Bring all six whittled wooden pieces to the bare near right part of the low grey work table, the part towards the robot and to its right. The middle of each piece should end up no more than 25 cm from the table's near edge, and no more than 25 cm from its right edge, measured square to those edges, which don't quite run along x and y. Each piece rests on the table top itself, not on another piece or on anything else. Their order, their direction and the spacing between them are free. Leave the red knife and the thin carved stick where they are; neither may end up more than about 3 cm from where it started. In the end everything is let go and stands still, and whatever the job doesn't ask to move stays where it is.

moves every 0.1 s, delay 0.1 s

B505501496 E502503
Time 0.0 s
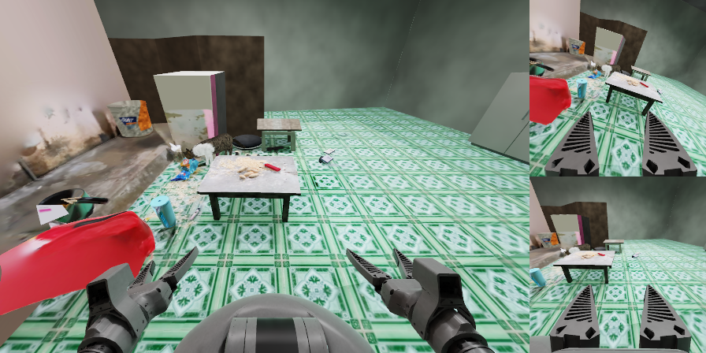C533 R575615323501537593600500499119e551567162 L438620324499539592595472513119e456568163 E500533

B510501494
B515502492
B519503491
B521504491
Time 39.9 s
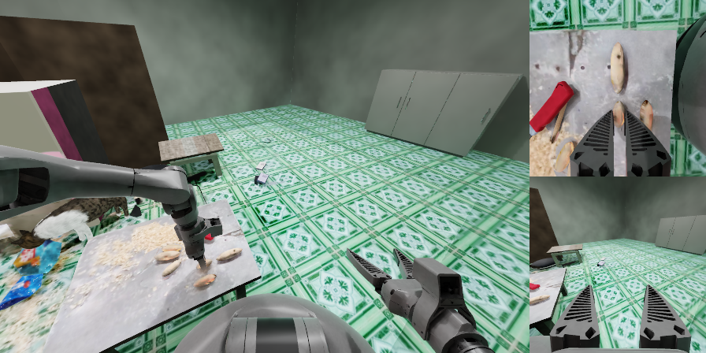C533 R572614329499537593600500501119e552566168 L438670350499600505544505410029e401526303 E500533

L502501499500500500511
L502500499
hold
hold
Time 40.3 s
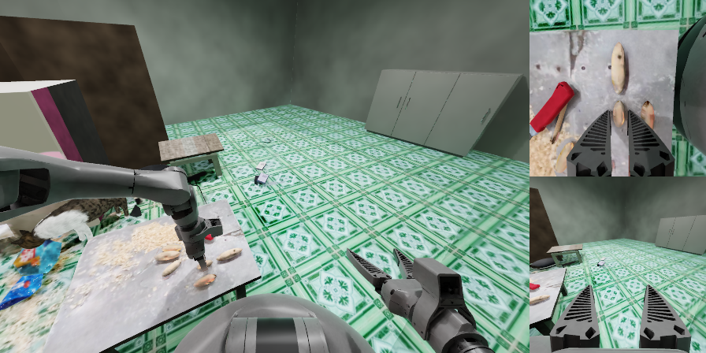C533 R572614329499537593600500501119e552566168 L438670351499600505544505411039e401526302 E500533

hold
L500493499
L500486499
L493474500500495499507
L485465500500490499507
L461474499501481500500
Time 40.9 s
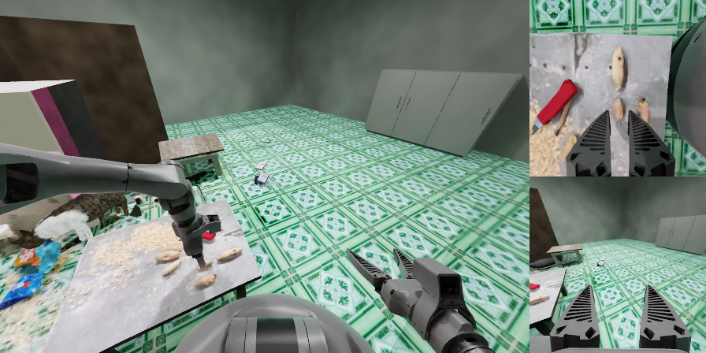C533 R572614329499537593600500501119e552566168 L436661349500600504550504413044e397523298 E500533

L441486497501475500500
L436498494500474500500
L442503495500476500500
L461508495500483500500
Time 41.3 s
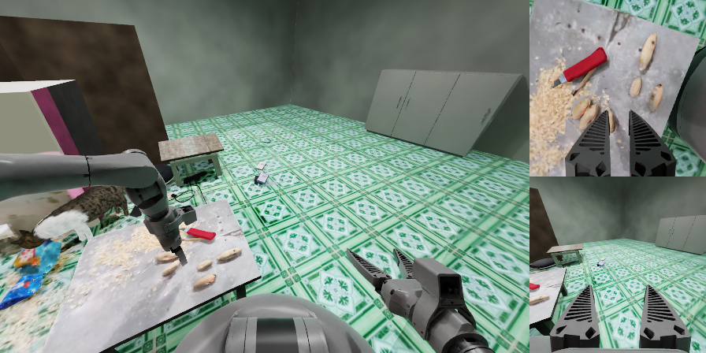C533 R572614329499537593600500501119e552566168 L415658348499600505576504435044e390522289 E500533

L476511496500489500500
L490507499500495500500
L497503501e501497502
hold
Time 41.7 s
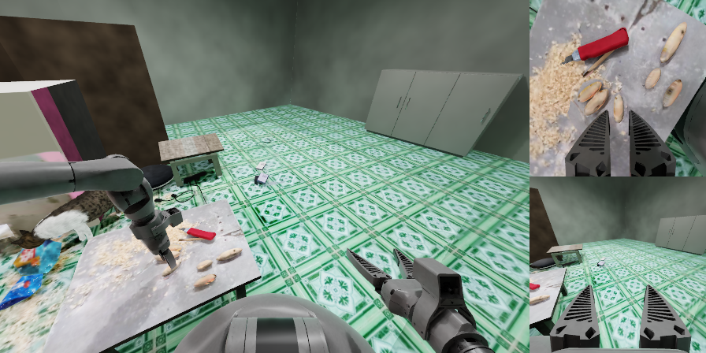C533 R572614329499537593600500501119e552566168 L409662345498600503582504443044e388523287 E500533

L501497506
L501498505
L501499503
hold
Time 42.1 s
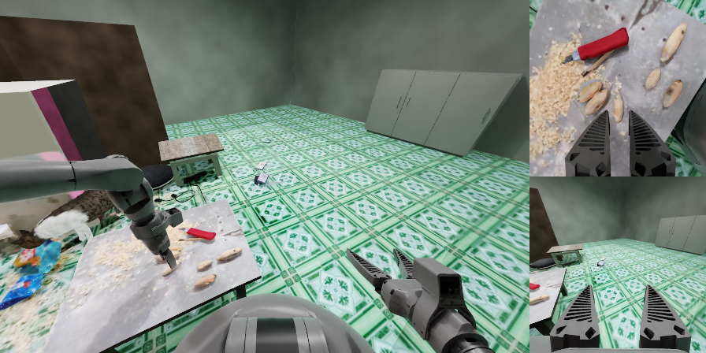C533 R572614329499537593600500501119e552566168 L409661347498600504582504443044e388522287 E500533

hold
hold
L500506501
L500512502
L500515499
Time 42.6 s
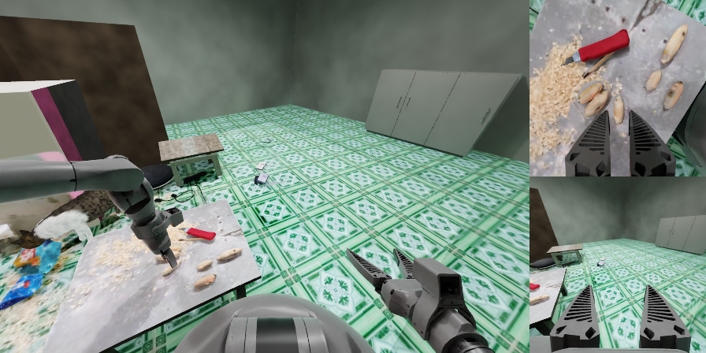C533 R572614329499537593600500501119e552566168 L409662348498600505582504443044e388523288 E500533

L499515498
L498515499
L498515500
L498513499
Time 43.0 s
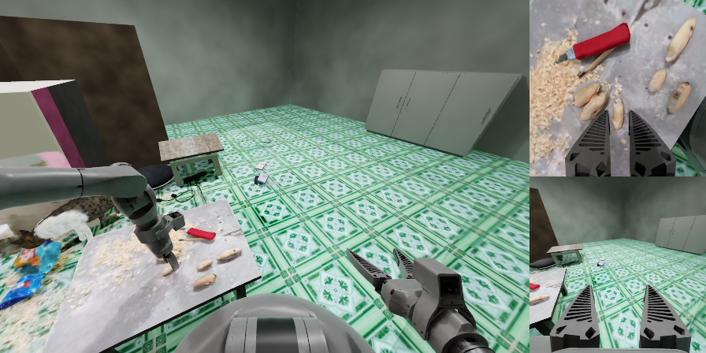C533 R572614329499537593600500501119e552566168 L409667348499600505582504443044e390525290 E500533

L498511499
L497507500500501501495e503498505
L497504500500501501495e503496504
L500497505501501500492
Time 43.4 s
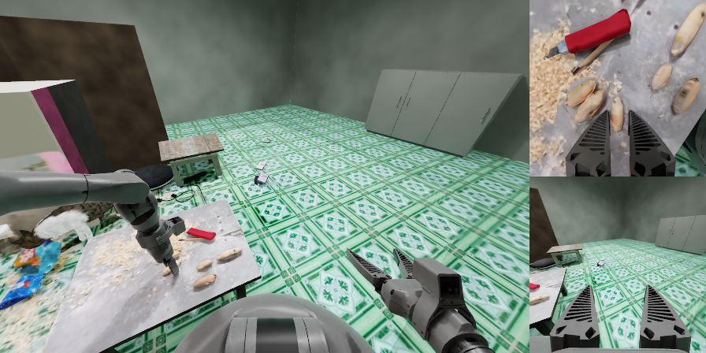C533 R572614329499537593600500501119e552566168 L409671346498600504582504442041e391526291 E500533

L500499502501500500492
L500500500500500500492
L501500500500500500492
L501500499500500500492
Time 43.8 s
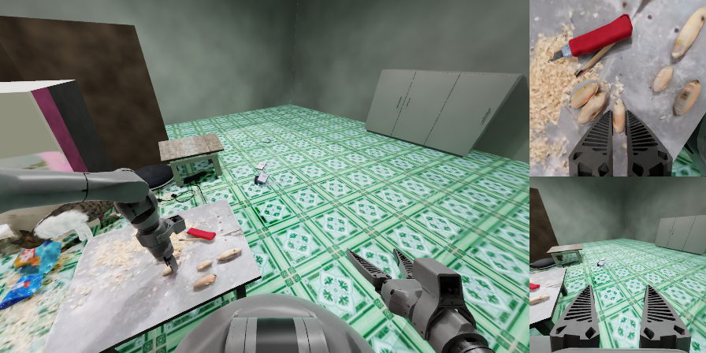C533 R572614329499537593600500501119e552566168 L409671348498600505581505442028e391526291 E500533

L500500499500500500492
L500500499500500500495
L500500500500500500495
L500500500500500500506
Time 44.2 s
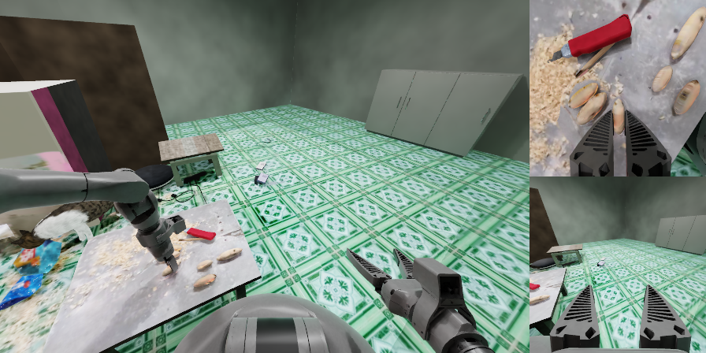C533 R572614329499537593600500501119e552566168 L409671348498600505581505442025e391525291 E500533

L500494500
L500488500
L503475503500505500500
L506466505500510500500
